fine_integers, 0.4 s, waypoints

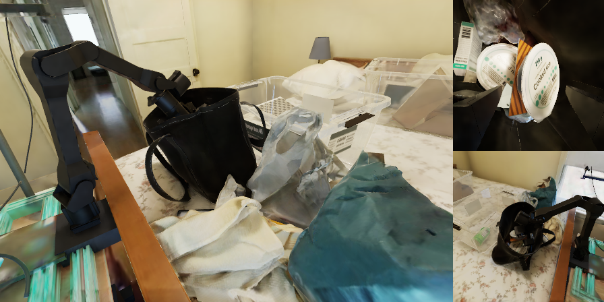R 388 81 164, 50 -22 -84, 59 -61 52, 86. Camera 112 -554 509, 44 74 -51, 84 -54 -6
38835,8082,16350,24337,10720,5355,8600

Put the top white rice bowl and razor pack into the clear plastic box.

42374,6822,11715,23344,11161,6310,8600
